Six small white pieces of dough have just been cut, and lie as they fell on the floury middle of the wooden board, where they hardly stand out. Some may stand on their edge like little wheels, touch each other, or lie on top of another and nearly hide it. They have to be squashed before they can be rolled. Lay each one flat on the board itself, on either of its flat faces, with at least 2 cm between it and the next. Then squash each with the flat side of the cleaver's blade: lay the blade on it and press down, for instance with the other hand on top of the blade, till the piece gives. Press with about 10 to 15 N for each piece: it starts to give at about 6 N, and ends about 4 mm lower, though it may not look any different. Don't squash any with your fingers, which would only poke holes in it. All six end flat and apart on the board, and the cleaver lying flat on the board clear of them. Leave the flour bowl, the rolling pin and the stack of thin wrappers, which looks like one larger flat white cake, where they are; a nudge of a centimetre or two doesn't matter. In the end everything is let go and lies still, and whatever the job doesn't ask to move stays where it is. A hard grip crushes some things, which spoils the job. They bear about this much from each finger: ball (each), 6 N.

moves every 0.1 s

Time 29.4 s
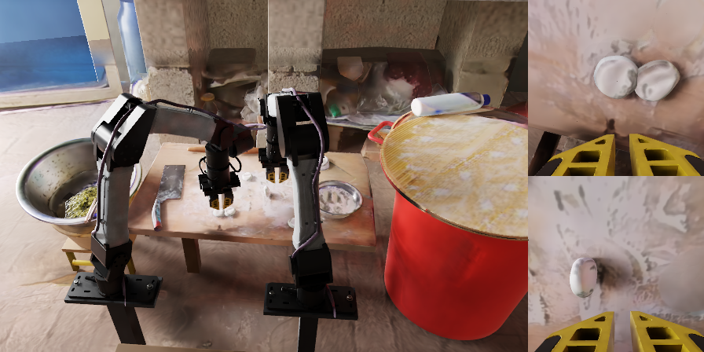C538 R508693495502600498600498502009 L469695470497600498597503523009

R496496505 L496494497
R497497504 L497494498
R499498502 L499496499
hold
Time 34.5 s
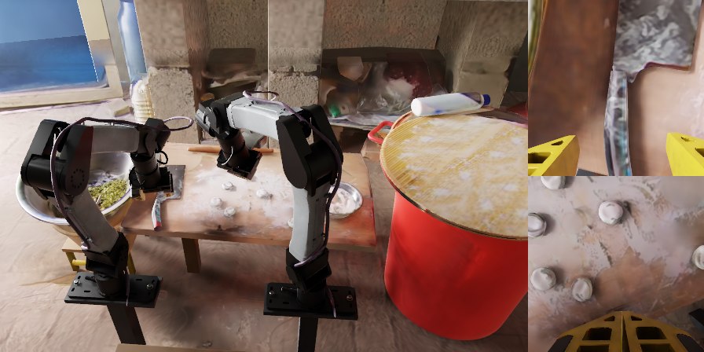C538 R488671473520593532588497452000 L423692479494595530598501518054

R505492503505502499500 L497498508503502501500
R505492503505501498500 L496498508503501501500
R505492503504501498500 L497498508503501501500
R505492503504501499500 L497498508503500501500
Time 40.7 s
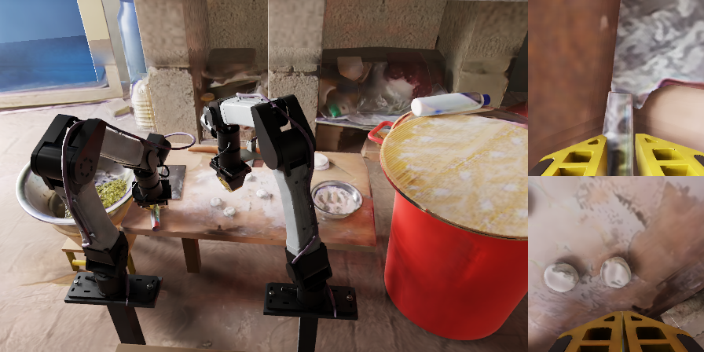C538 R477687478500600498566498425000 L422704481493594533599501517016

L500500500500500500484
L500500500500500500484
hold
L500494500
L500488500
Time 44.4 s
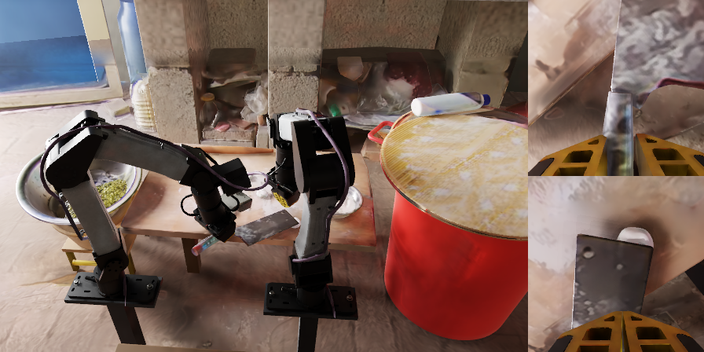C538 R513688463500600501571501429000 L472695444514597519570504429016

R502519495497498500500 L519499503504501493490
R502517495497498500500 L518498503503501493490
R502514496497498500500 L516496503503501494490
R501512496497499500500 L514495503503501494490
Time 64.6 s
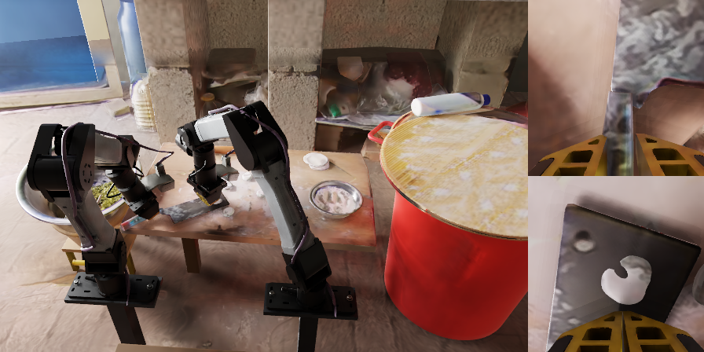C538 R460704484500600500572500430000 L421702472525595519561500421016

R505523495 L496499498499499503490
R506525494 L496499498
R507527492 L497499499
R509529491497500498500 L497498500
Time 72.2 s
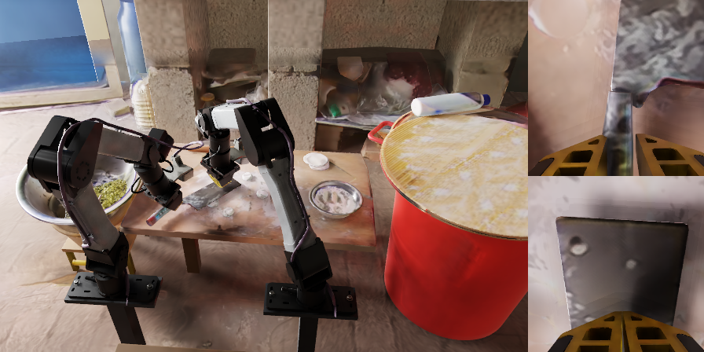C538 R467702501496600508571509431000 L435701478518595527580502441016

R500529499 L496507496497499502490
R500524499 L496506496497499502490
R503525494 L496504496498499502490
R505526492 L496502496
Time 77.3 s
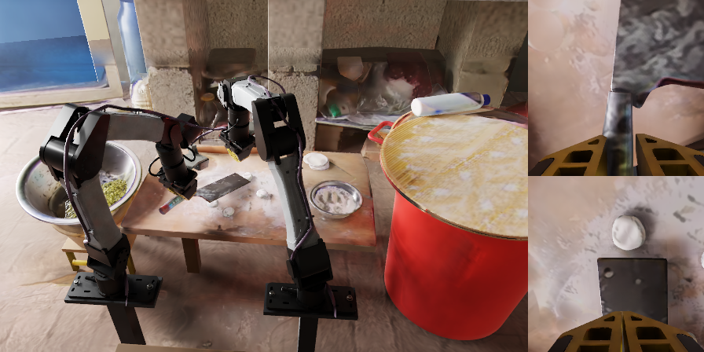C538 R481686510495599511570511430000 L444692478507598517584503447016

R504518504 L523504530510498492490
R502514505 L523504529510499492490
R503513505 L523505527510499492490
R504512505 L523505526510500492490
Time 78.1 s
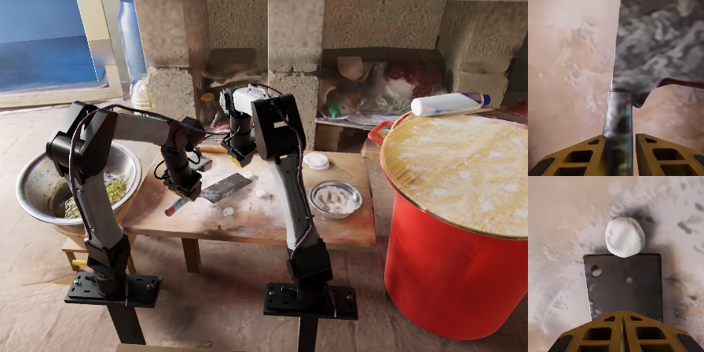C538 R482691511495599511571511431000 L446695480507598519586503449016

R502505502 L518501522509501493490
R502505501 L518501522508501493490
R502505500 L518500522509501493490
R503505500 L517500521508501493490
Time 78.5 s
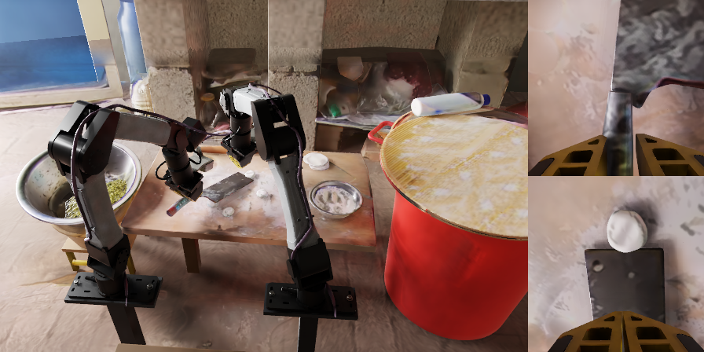C538 R482692511495599511571511431000 L447696481508598520586503449016

R502504500 L515498518508501494490
R502503500 L512497515507500494490
L510495513506500495490
L507496510504500496490
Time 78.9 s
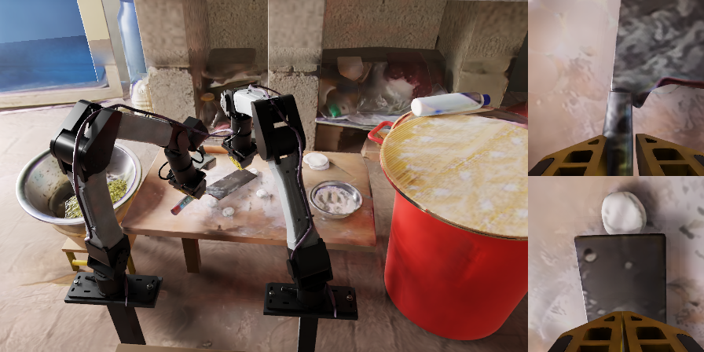C538 R482693511496599511571511431000 L449696484511597523586503448016

L505496507503500497490
L502498504
L501498502
hold
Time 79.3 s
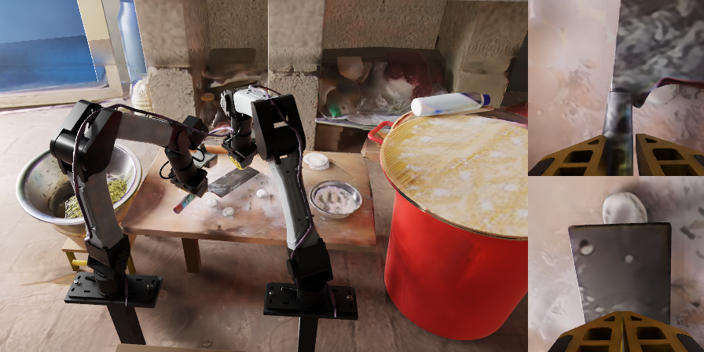C538 R482693511496599511571511431000 L451696485513596526585502448016

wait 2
R500493501 L500494501
R501486502 L501488501
R505485506502500500500 L504487507500501500490
R508485512503500501500 L507487513
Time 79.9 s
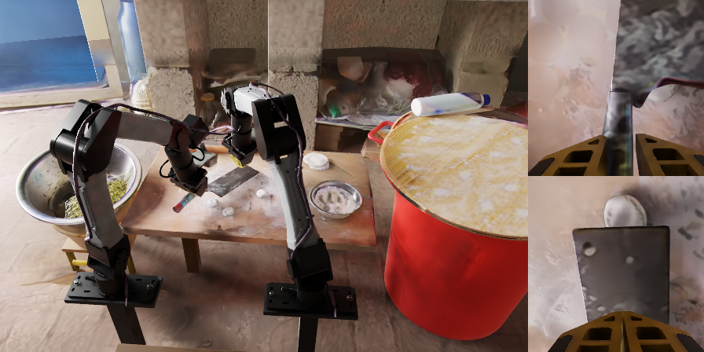C538 R482691512496599511571511431000 L451695485513596525585502448016

R510491513503500501500 L509490517501503500490
R509493513503500501500 L509496515500503500490
R506496512503499501500 L506499511499504501490
R502499509503499501500 L504501507499503501490
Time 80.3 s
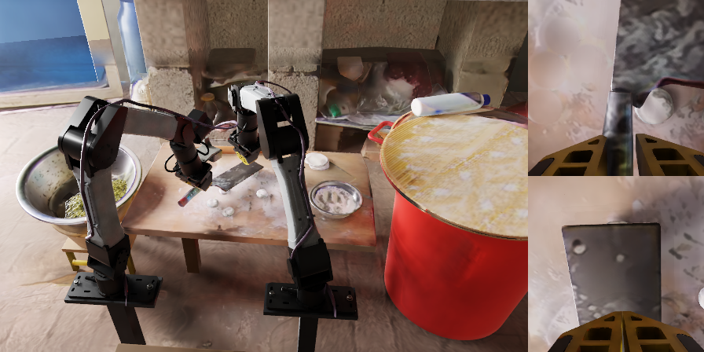C538 R487690514496599512571512430000 L454694490514596525585502447016

R499502508503499501500 L503501505
R498504507 L502502505
R498507505 L502503505
R499508503 L502502505
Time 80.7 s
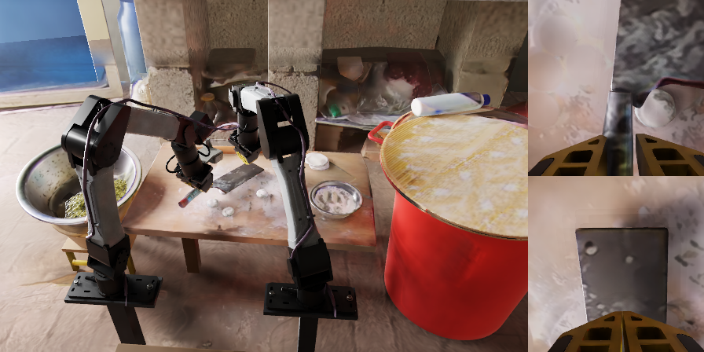C538 R487691516495599514571513431000 L454695490513596524584502446016

R500506502 L502501505
R500504502 L502499504
R499502502 L501500504
R499502502 L501500503
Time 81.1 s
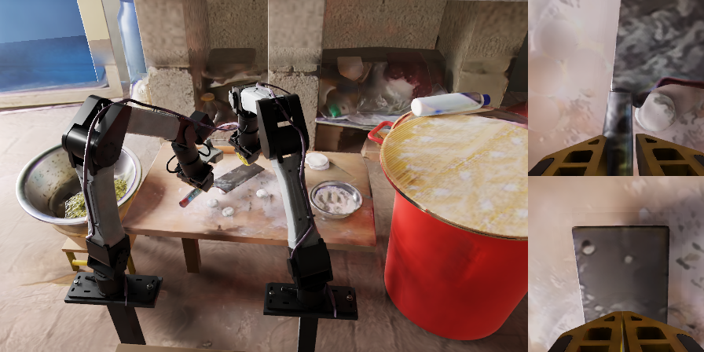C538 R487692516495599515571514431000 L455696490514596524584502446016

R499502502 L501500503
R499502501 L501499503
L501498502
L501498503
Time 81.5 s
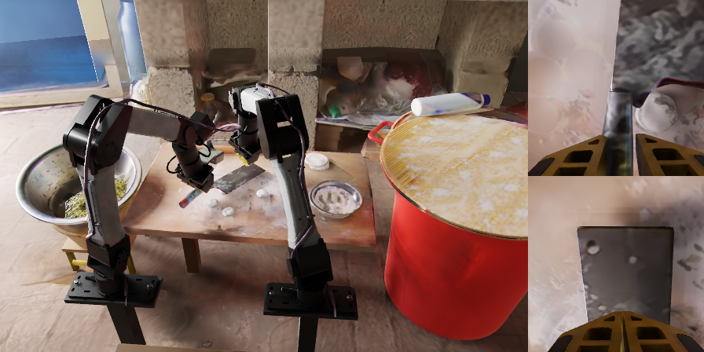C538 R487693516495599515571514431000 L454696490513596524584502445016

L501497503
L501497503
L500498502
hold
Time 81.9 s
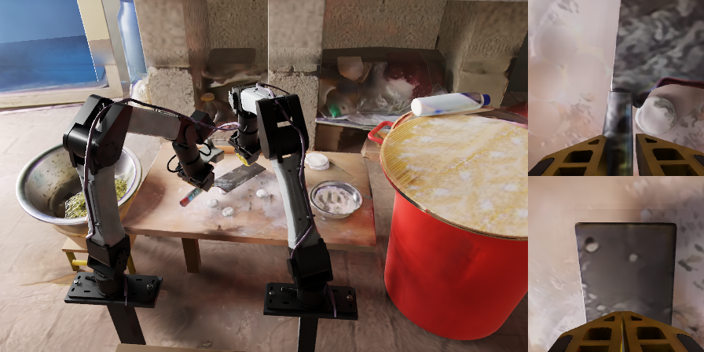C538 R487693516495599515571514431000 L455695491514596525584502445016

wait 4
R500505500 L500507499
R500511500 L500515499
R500516500 L500521499
R500519500 L498528497
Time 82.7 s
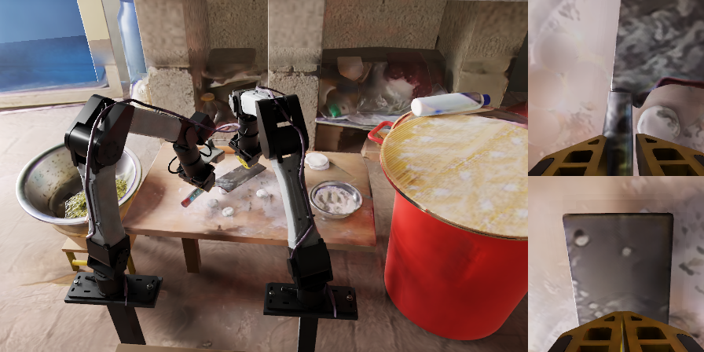C538 R487696516495599514571513431000 L455698492515595526584502445016

R499517502 L497523494
R499515502 L497515495
R499516502 L496511493
R499518502 L496511492
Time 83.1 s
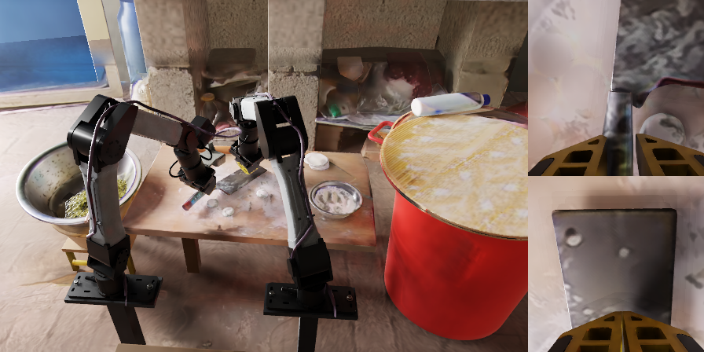C538 R487701516495599514571513431000 L456700493516595527584502445016

R500524500 L495511492
R500527500 L495510492
R500525499 L496508492498500502490
R502524495 L496504493
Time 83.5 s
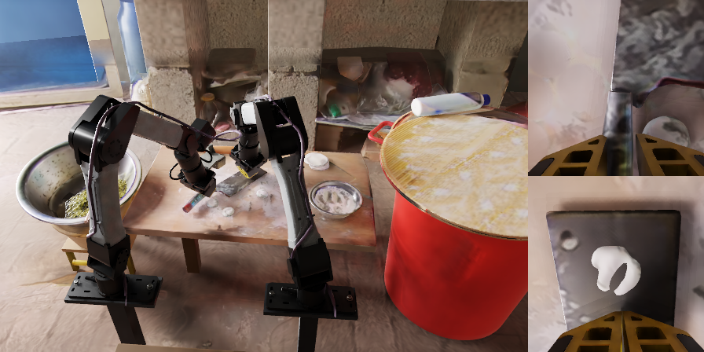C538 R487704516495599516571515431000 L456702493516595527584502445016

R503527491 L496502493498500502490
R504529488 L496501493498500502490
R505531486496500499500 L496501493498500502490
R506533483495500498500 L496501493497500502490
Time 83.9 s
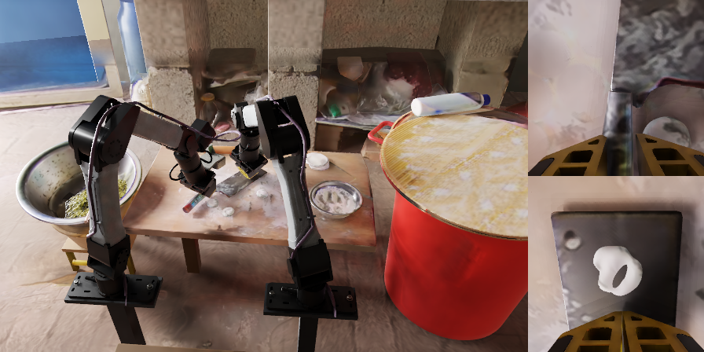C538 R487704516493598521571520432000 L456702493516595527584502445016

R507535481493500498500 L496500494498500502490
R507537479492500497500 L497499495
R508539477491500497500 L497499495
R508540476490500497500 L496500495
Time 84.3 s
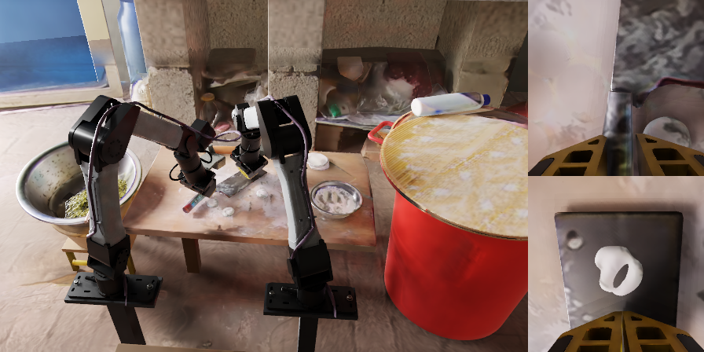C538 R487704516492597525570523433000 L456702493516595528584502445016

R508540476489500496500 L496499495
R508539477488500496500 L497499495
R508540476488500496500 L497499495
R508540476488500496500 L497499495
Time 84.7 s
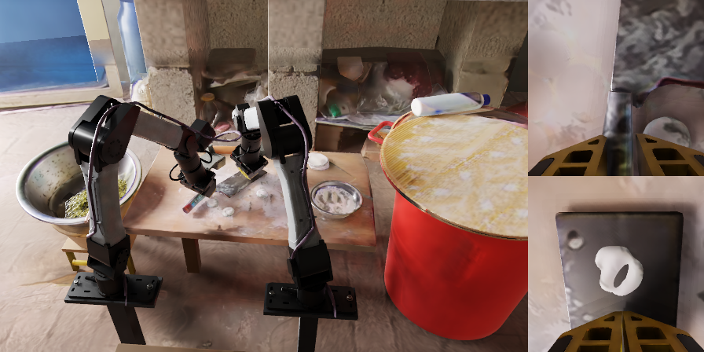C538 R487704516492596525570524433000 L456702493516595528584502445016

R508540476488500496500 L497499495
R508540476488500496500 L497499495
R508540476487500496500 L497499495
R508540476487500496500 L497499495
R508540476487500496500 L497499495
R508540476487500496500 L497499495
R508540476487500496500 L497499495
R508540476487500496500 L497499495
R508540476487500496500 L497499495
R508540476487500496500 L497499495
R508540476487500496500 L497499495
R508540476487500496500 L497499495
R508540476487500496500 L498499495
R508540476487500496500 L498499495
R508540476487500496500 L497499495
R508540476487500496500 L497499495
R508540476487500496500 L497499495
R508540476487500496500 L497499495
R507525480487500496500 L497499495
R505511484487500496500 L497499495
R504496489488500496500 L498500495
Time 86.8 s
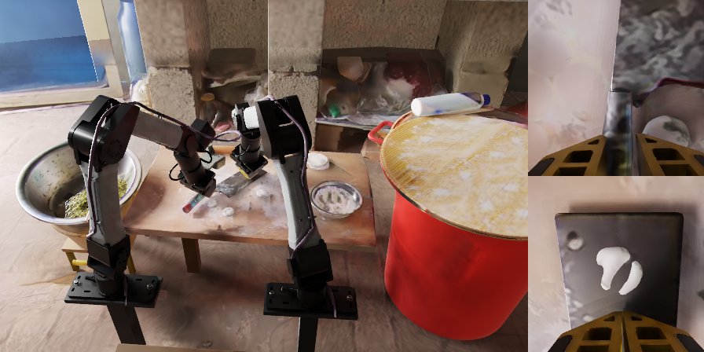C538 R487704516492597523571522432000 L456702493516595527584502445016

R504494489490500496500 L498500495
R503482494492500497500 L498499497
R500468500495500498500 L500499500
R498456508 L501497501
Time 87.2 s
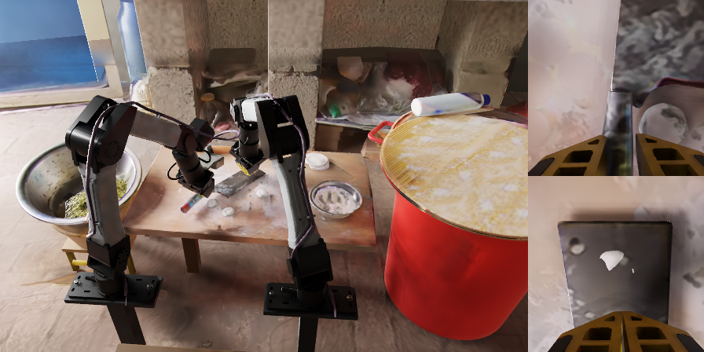C538 R486699516494598516571516431000 L455701491515595526584502445016

R499464505 L502497502
R501459497497500499500 L502485503
R504453490495500498500 L502474505
R503456491496500498500 L503461506
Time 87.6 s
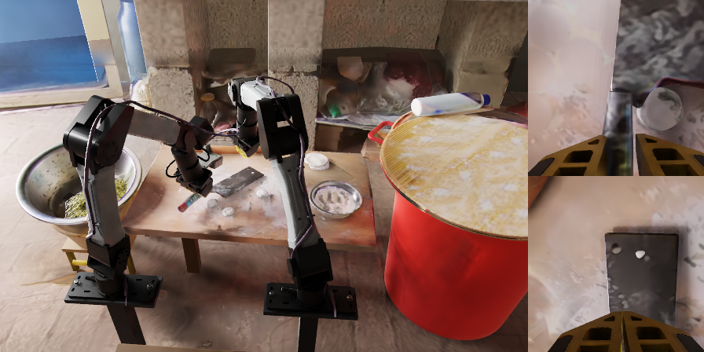C538 R486685519494598518571517431000 L453698488512597522584502445016

R503464492497500499500 L505452509503500498490
R507486480494500498500 L512461504505499497490
R509498471492500497500 L519471499508498495490
R511502464491500497500 L524482489509496494490
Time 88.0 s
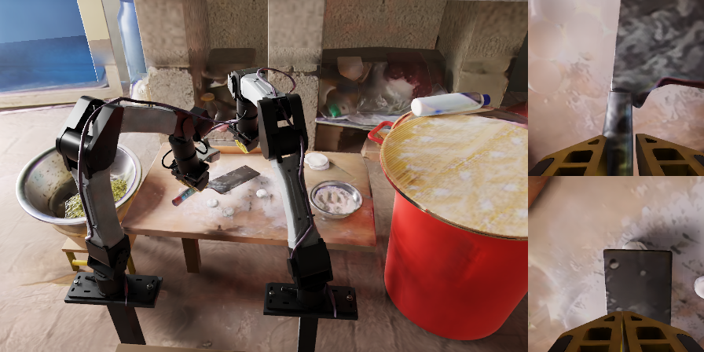C538 R487683515496599512571511431000 L452690483508598518584503446016

R512494460493500497500 L528488481509495494490
R511484461497500498500 L528492477508493494490
R507479472 L524492491508492493490
R507482473500500500500 L524491494509491493490
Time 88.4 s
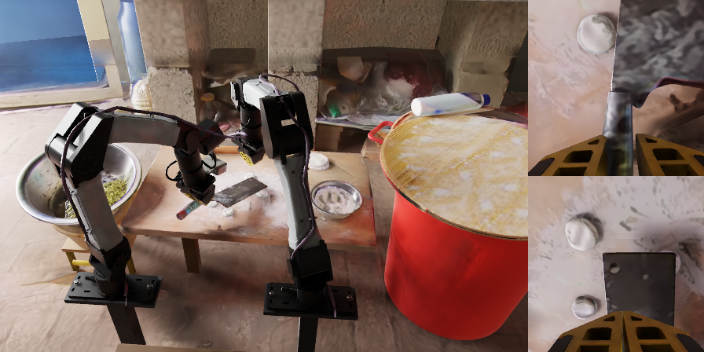C538 R491684504499600503571503430000 L457690470507598517584503446016

R508488472499500499500 L527492491510490492490
R509492466497500499500 L527492487510490493490
R507490473498500499500 L528491491509492492490
R504494482 L524496501509492491490
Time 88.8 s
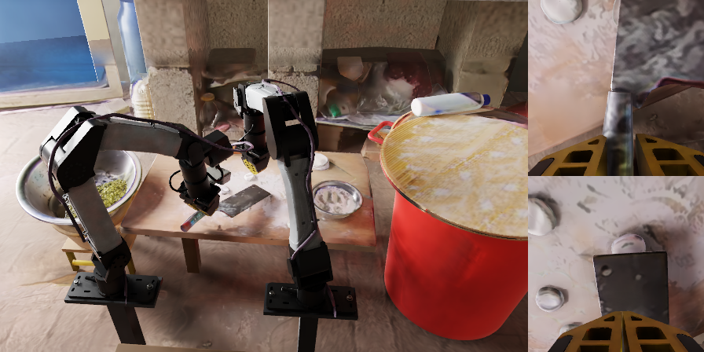C538 R494685495501600497571498430000 L460690460506598518586504449016

R502500488502500500500 L521500508509491492490
R502506488 L519503510510492492490
R500500494 L522498515510494491490
R498497499504500501500 L522498517510496491490
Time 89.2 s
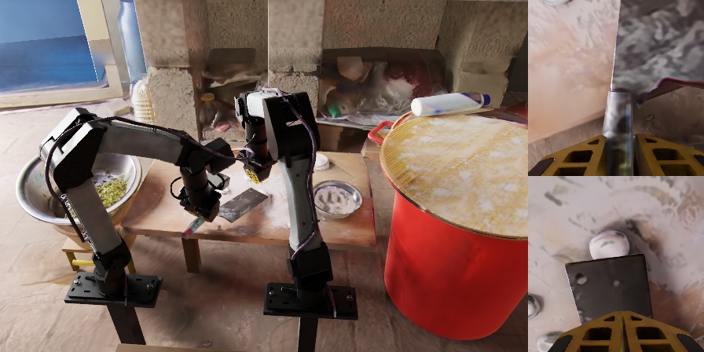C538 R495691491502600494571495430000 L460693458504598519588505454016

R497494502505500501500 L521499518509497491490
R497496501504500501500 L520500518509498492490
R498498499503500501500 L519501518508498492490
R498498499503500501500 L519502517508498493490
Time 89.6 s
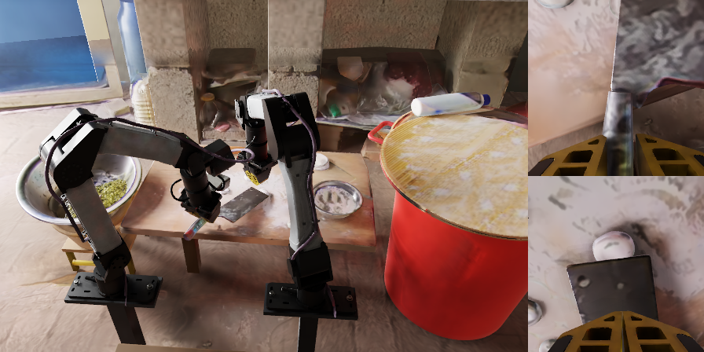C538 R495693492501600496571496430000 L461694458506598521589504454016

R498499499503500501500 L518503517508498493490
R498499499 L517503516507498494490
R498497499 L517502516507499494490
R498494499 L516501515507499495490
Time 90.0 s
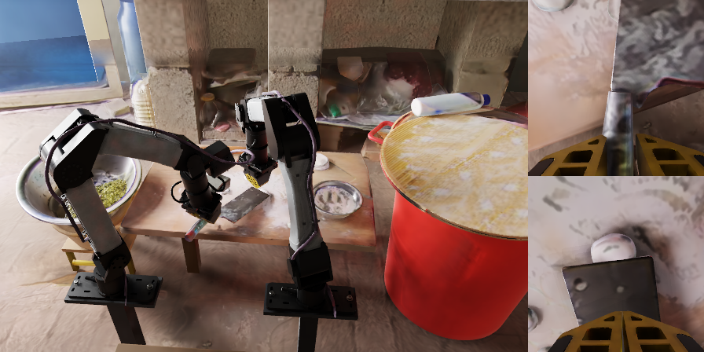C538 R495695492501600497571497430000 L461695458507597522589504455016

R498492499 L516501515506499495490
R498491499 L516500515506499495490
R498491498 L516500515506499495490
R498491498 L516500515506499495490
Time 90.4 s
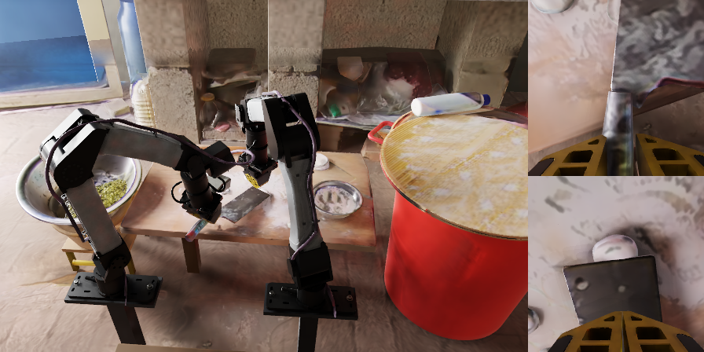C538 R494695492501600497571498430000 L461695459507597522589504455016

R498492498 L515499514506499495490
R499492498 L513498512505499495490
R499494498 L511497509504499496490
R500497498 L509496507503499496490
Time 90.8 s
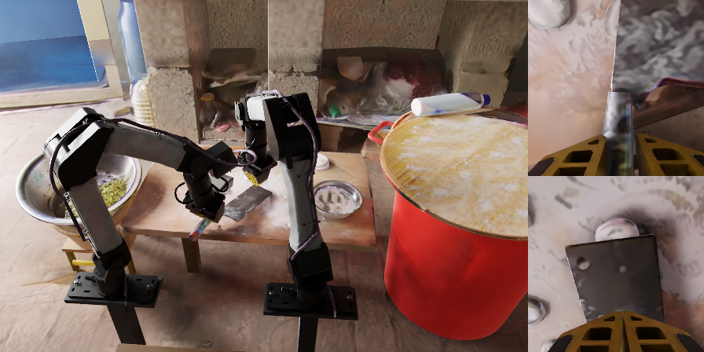C538 R494693492500600499572500430000 L463696461508597525589504455016

R500500498 L507495506503499497490
R501501498 L506495504503500497490
R501501498 L504496503
L503496502
